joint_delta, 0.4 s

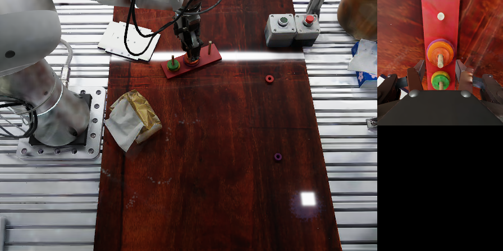R joints -32 -43 61 139 -69 50 61, 354 201 57, 1 0 -100, 40 -92 1, 49. Camera 360 -353 847, -1 38 -93, 100 0 0

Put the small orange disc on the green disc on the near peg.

R513490490488498497500501
